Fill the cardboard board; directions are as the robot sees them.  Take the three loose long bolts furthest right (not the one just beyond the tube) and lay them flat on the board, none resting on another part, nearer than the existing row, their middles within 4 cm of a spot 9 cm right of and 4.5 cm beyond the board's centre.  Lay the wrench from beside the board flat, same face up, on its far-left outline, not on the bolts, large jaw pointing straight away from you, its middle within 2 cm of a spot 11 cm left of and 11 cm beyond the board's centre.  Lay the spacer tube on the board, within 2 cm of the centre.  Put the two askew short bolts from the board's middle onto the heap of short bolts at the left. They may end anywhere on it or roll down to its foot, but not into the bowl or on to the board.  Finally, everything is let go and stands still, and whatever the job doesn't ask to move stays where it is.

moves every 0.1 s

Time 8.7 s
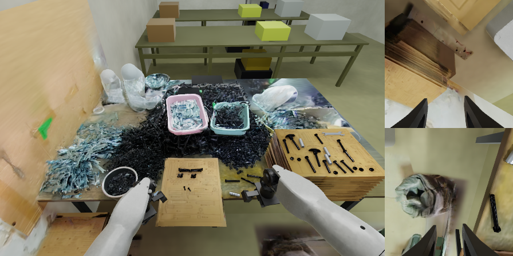C542 R576707350501600501485499599028e619630252 L445709334481597486564501423039e431647236 E500542

B519498500
B519499500
B520499500
B520499500
B520498500
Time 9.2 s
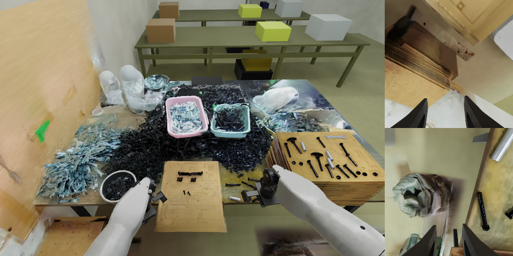C542 R578706353501600501484499599028e622630256 L446709335481597486565501424039e434647238 E500542

B520498500
B520498500
B519498500
B519498500
B519498500
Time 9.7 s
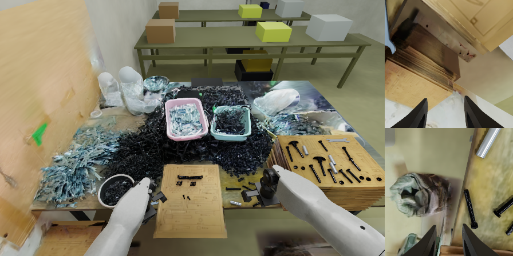C542 R579709352501600501484499599028e622633254 L447711334481597486564501423039e434649237 E500542

B520498500
B520499500
B520499500
B520499500
B519498500
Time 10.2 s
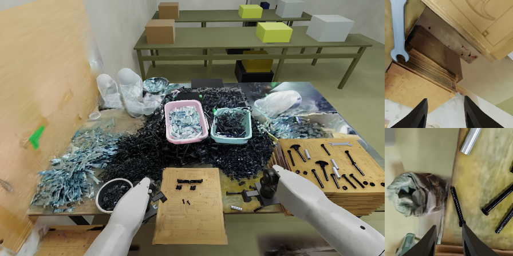C542 R581705351501600501485499599028e624628253 L449707334481597486564501423039e437645236 E500542

B519498500
B519498500
B520498500
B520498500
B520498500
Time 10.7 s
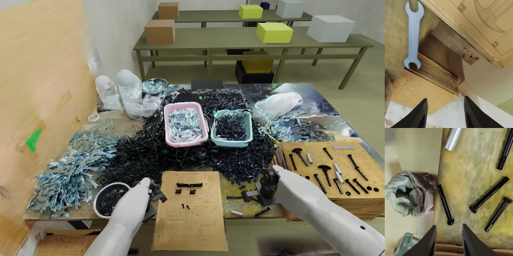C542 R578708352501600501485499599028e621632255 L446711335481597486564501423039e433649238 E500542

B520498500
B519499500
B519499500
B519499500
B520498500
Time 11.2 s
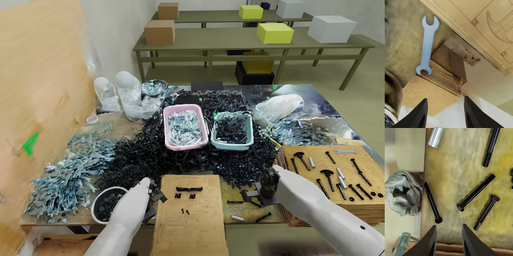C541 R574706355501600501485499599028e618629257 L443708337481597486564501423039e430646240 E500542

B520498500
B520498500
B520498500
B519498500
B514499500
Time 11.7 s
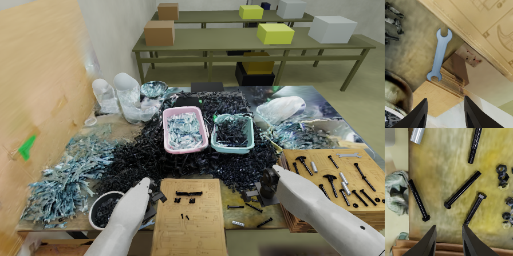C542 R571712348501600501486499599028e613636249 L439715333481597486563501422039e425653235 E500542

B509499500
B505499500
hold
hold
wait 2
R500500501500506500500 L500502501502504497500
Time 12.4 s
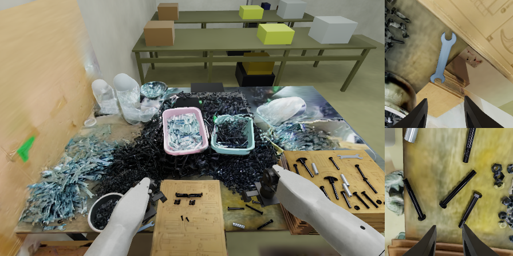C543 R577711348501600501484499599028e621635251 L445714331482597486564501423039e434652232 E500542

R500502501500511500500 L501506503504508493500
R498505501500516500500 L503509503505511490500e519507484
R499507500500518500500 L505514498505513489500e520508481
R499508500500519500500 L510516497506513488500
R499508499499519500500 L511516496504512488500
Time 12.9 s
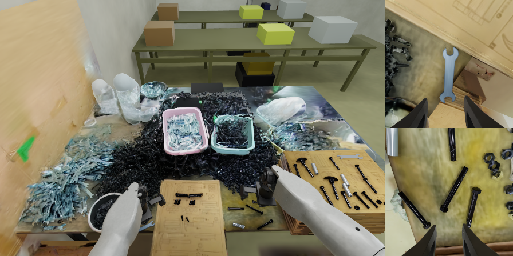C543 R577714349501600501512499599028e617638250 L446719332497600498547500412039e439654226 E500542

R499508500500519500500 L503514497502506494500
R498507500500519500500 L499512499
R498508498500519500500 L500507499
R498508498500519500500 L502501500
R498509498500516500500e479511491 L501498501
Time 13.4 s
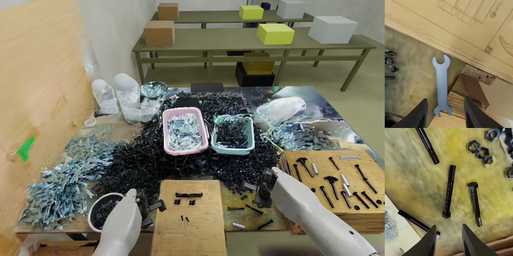C543 R577717350501600502544498590028e611642248 L446725331500600499544499410039e440655224 E500542

R498509498499512500500e477511492 L501498501
R496507497499507500500 L500497501
R495507495 L501497501e494497501
R499507497 L500498501e493497501
R502507499e487505496 L499498501
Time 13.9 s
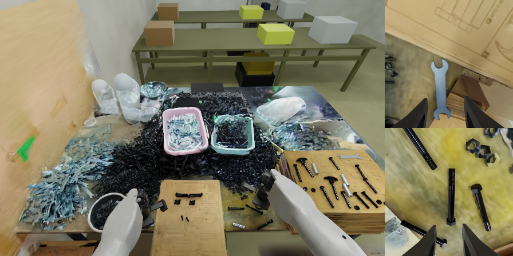C543 R577720350501600501552499585028e604645247 L448725331501600499543499410039e439655224 E500542

R502506500e485506495 L497498500
R497504498 L498498500
R495502497
hold
hold
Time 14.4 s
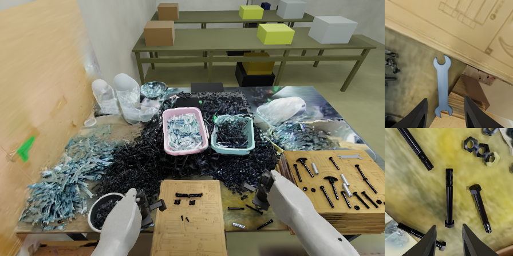C543 R577722350501600501553499585028e601647246 L446724331500600499544499410039e439655225 E500542

hold
R502499500
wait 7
R497503502 L503502503
R494507503 L506506506
R493514503499500499500 L508513506
R491518503499500498500 L509519505
R494517503e474503504 L509519502
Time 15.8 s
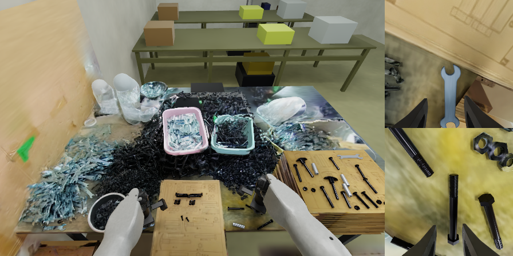C543 R576730349504600499553499585028e596647247 L447730334499600500545500411039e441655227 E500542

R495512503e476503501 L506516499
R493509500 L504510499
R492507498 L503506500
R498504500 L503505500
R500505500 L503505500
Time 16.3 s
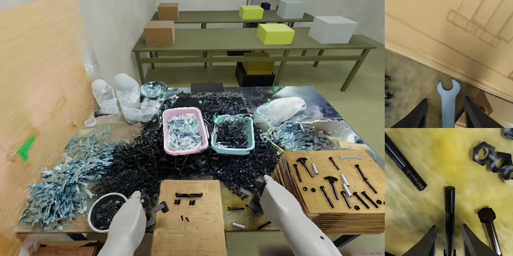C543 R576733351504600499553498585028e590648248 L448735334499600499545500411039e443655229 E500542

R498502500500500501478e490500499 L503503499500501499471
R497501500500500501478e491501499 L503501499500501499471
R495500499500500500490 L502500500501501500483
R495500498 L502500499500501500486
R496500498 L502500500500501500486
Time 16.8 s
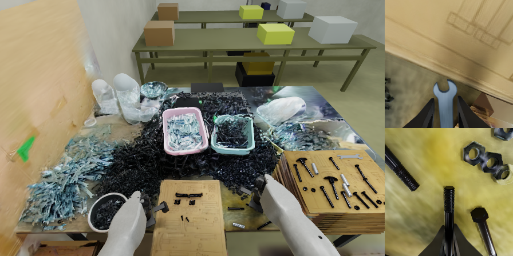C543 R576733352504600501553497585009e588649248 L448735334500600500544500410024e443655229 E500542

R497500498 L502499500500500500486
R497494498 L501494499
R498488498 L501488499
R500478498 L500477500
R503469502 L499468501
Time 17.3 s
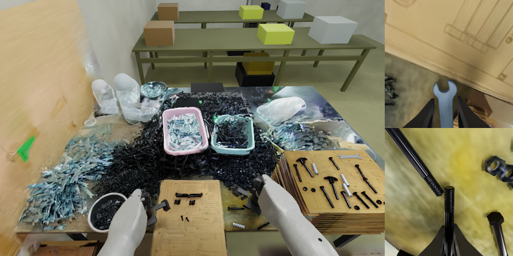C543 R571730349502600498552501585009e589649247 L450730335501600500544499410024e443655228 E500542

R508471504e504500495 L496471501
R509477505e498501495 L495478501
R503488503 L496489499
R496495500 L497495498
R497497501 L497498498
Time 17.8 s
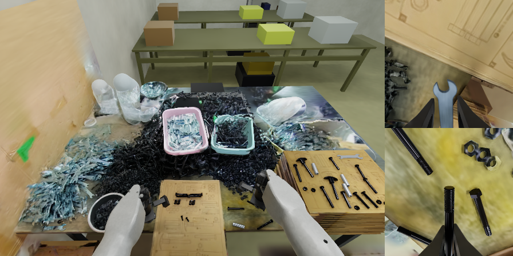C543 R575723351504600499553498585009e590650245 L450723335501600501543500410024e441655228 E500542

R500497501 L497497499
R502496502 L498497500
R502497501 L498497500
R501497501 L498497500
R500497501 L499497500
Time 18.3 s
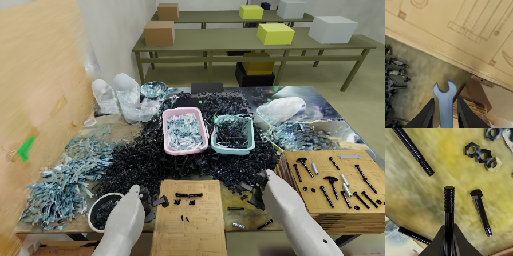C543 R575723350504600499553499585009e590650245 L449723335501600501544500410024e440655227 E500542

R500498501 L499498500
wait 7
R501498500
hold
R494498501500497500500 L506497500
R486499501500494500500 L512495500
R475499501500489501500 L514494502500507500490
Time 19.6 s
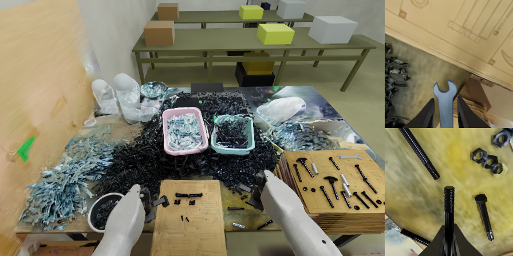C543 R572723350504600499548499587009e589650245 L450723335500600500543500410024e440654228 E500542

R466498502500486501500 L514494505501515499490
R461496504500484500500e480499507 L511496507501518499490
R460495505500483500500e479498508 L505496510501517500490
R467496504500488501500 L501494511501511501490
R468496504500488501500 L502494510500512500490e488493513
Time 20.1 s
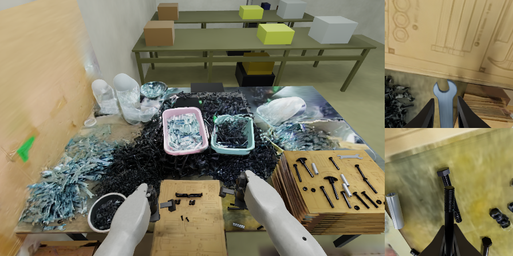C543 R555723351503600500525499597009e582650248 L456722336500600500517500401024e438653230 E500542

R467496504500486500500 L505497509500515500490e487492513
R472496504500488500500 L502498508500512500490
R471496504501489501500 L501496510501511500490
R466497504501487501500 L503496511501514500490
R470497503500490500500 L502497510500512500490
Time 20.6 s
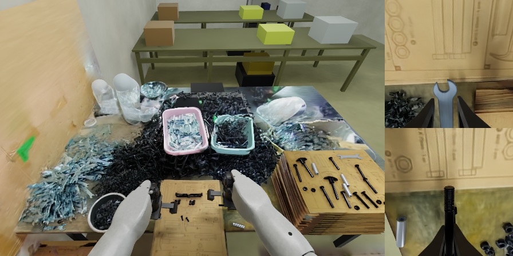C543 R541724351503600500504500600009e577649252 L458723339500600499493499400024e434651235 E500542

R468497504500495500500 L504497509500511499490
R466498505 L504497509500512499490
R466499505 L502497509501512500490
R466506504 L504497511501515500490
R468514502 L505497513501518500490
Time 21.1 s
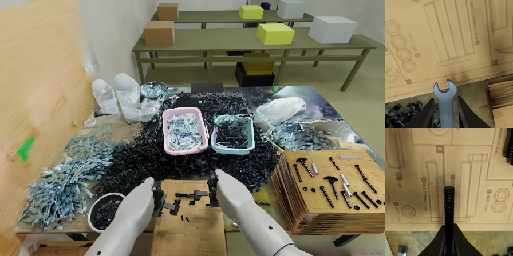C543 R526726353503600501500499600009e567647256 L460723342500600499469499405024e433649239 E500542

R481516501 L504497514500519500490
R491515500 L504495515500518500490e492489519
R498511501e499495506 L504496515501518500490e492489519
R500506502e502495506 L502496516501519500490
R502501504501500500512 L502496515500519500490
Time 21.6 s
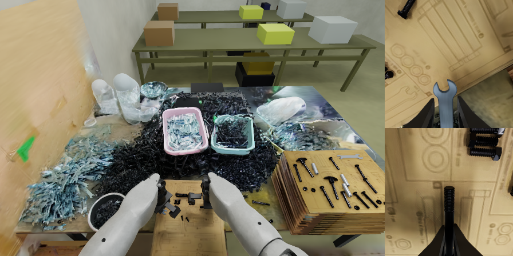C543 R521732354502600501500499600010e562645259 L463724347500600499439499421024e430646247 E500542

R502500501501500500512 L502496515500519500490
R501499500500501500509 L503495516501519499490
L504496515501519500490
R501493500 L503497514501518500490
R500486500 L503497515501518500490
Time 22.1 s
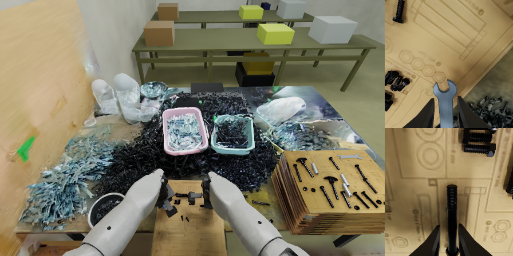C543 R521731354503600501500499600020e563645259 L466724352501600499416500446024e430642254 E500542

R507476498500498499508 L503496515501519500490
R512468498500497499508e530502497 L502496515500519501490
R526475495501495498505e538503494 L502495514500516500490e493483521
R538485493501494497500 L502495514501513500490e490481521
R544489491501494497500 L499493514501513500490
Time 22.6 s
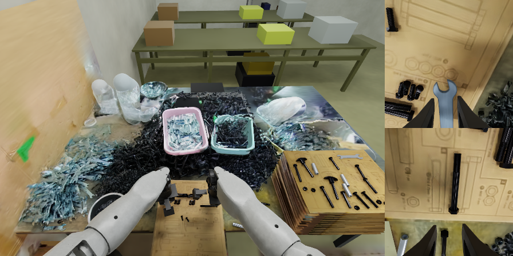C543 R529718353504600503493498600027e576646256 L469725356500600499403500474024e428636262 E500542

R544496486499494497500 L497493514501512500490
R542499485499493497500 L499494513501512501490
R540498487500493497500 L502496510500512500490e493480520
R527497492500495498500 L503497506500508500490e491480519
R528498491500496498500 L499493511501507500490
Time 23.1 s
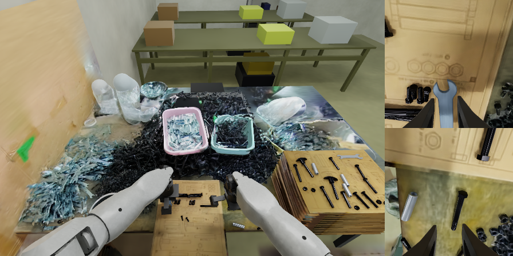C543 R547718347509600503483498599027e592647250 L471726358501600498400501493024e426631269 E500542

R531497489500494498500 L495490516502508501490
R536496487500493498500e537494488 L498493514501510500490e496480519
R529499490499496498500e530493493 L502496507500507500490e495480518
R533498492500496498500 L500494507
R534496491501494498500 L498490510
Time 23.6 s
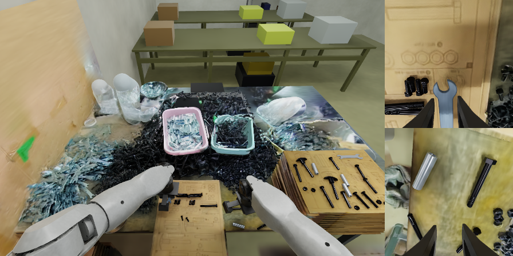C543 R561717343511599504474499596027e605645246 L470725362500600499400500505024e425625275 E500542

R537496488501493498500 L498494506
R527499490500495498500 L500497502e494485510
R530499491500496498500 L501498501e493482513
R532498491500494499500 L497493506
R533498489500494499500 L498491509
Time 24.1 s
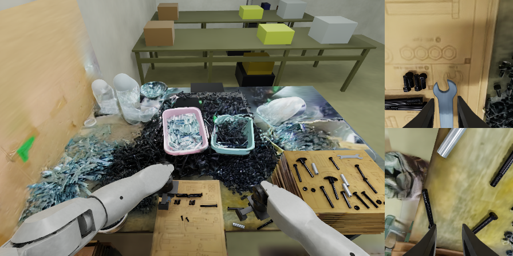C543 R573716338512599506463499593027e615643240 L470724363500600500400500504024e423621278 E500542

R528499491500496498500 L499498501
R522502494501497498500 L501503495e496485510
R517505495501497499500 L501502495e495484511
R515506494500497499500 L499497501
R512504495 L500493507
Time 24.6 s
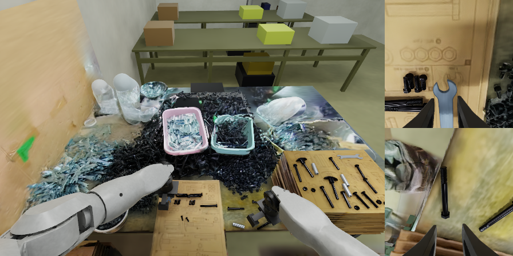C543 R583718335514599508459499591027e622641236 L470724363500600499400500504024e422618280 E500542

R510503497500498499500 L500497502
R508501498 L499502496e497487508
R505503499 L500502496e497487508
R502505499 L499497501
R500507499 L501494505
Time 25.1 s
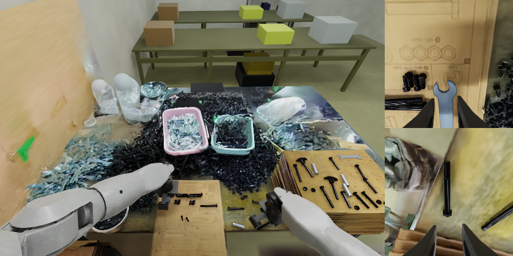C543 R585719335515599509457498590027e623640236 L470724363500600500400500504024e422616282 E500542

R501507499 L500498501
R500505499 L499502496
R499502499 L499502496
R498500499
hold
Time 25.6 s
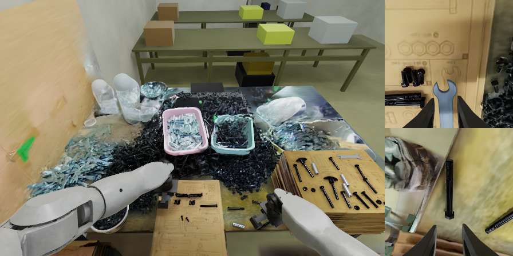C543 R586721335515599508458499591027e623641236 L470724363500600500400500504024e422615283 E500542

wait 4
L501498500
hold
R497503499 L499501503
R494508497 L497505505
R492516496 L497511505500501500490
R492521496 L501515503
R496520497 L505514500
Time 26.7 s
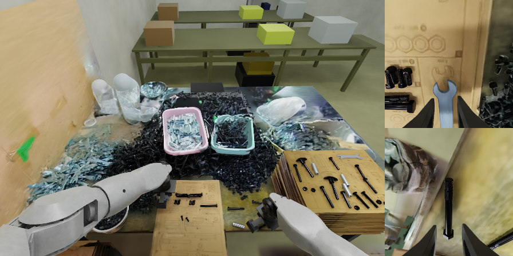C543 R583728334515599509457499590027e620642236 L467728366501600501400501503024e425616284 E500542

R499516498 L506510499
R500510500 L504507499
R501506501 L501507499
R500504501 L500503499500501501514
R500504501 L501500500500501501512
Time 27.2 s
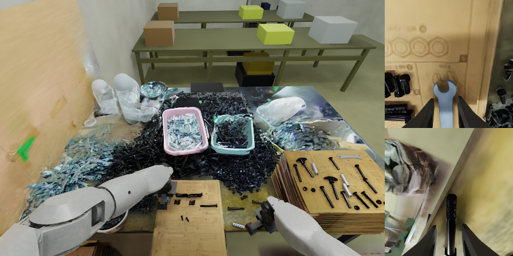C543 R583733334515599508457499590028e618644236 L468731366500600501400500504030e428617284 E500542

R500502501500501500478 L501498500500501501510
R500501502501501501478 L501498500
R499501504502500501489 L503498500
R498501504503500502500
R498501504 L502499500
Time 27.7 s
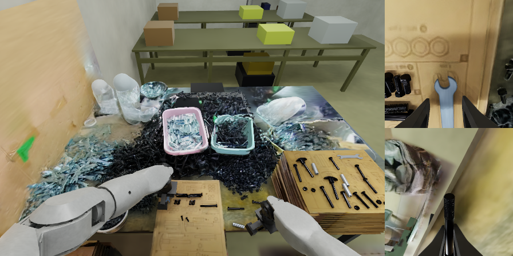C543 R584733333516599506458501591009e617644236 L468731366500600501400500504034e428617284 E500542

R498501503 L502499500
R499500503 L500492500
R499501503 L500486500
R499501503 L501476500
R499500503 L496470500
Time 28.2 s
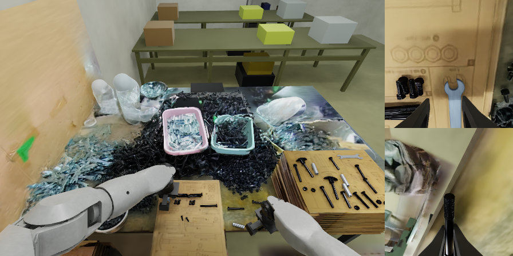C543 R584733333516599506458501591009e617644236 L470728363499600500400499506034e425616283 E500542

R499500503 L495477503
R499495503 L494482504
R499489503 L496484501
R500483502 L500488499
R501481501 L500494499
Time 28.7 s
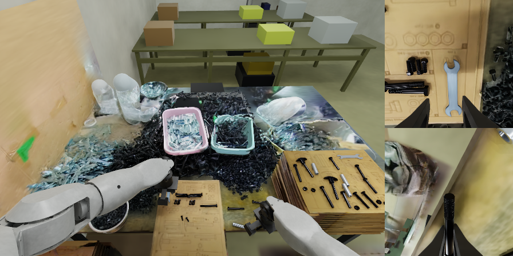C543 R581731333514599508456499590009e618644235 L470719365500600501400500505034e420613284 E500542

R503482501 L498498500
R506485502 L497499500
R505487501 L498499500
R503489501 Le499494503
R502489501 Le499494503
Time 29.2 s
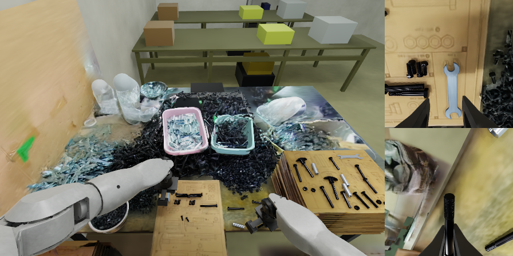C543 R581725333514599508456499590009e620642235 L469720364500600499400500505034e420612284 E500542

R503489501 L498499500
R503488501 L500497503
R504492501 L500498502
R503495501
R503497501 L501498500
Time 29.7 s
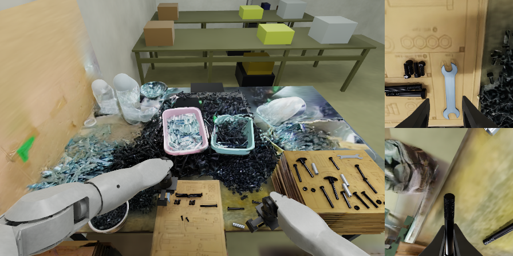C543 R582723333514599508456499590009e621642235 L469720364500600500400500505034e420612284 E500542

R503497501 L501498500
R503497501
R502497500
R503497501
R502498501
R501498501
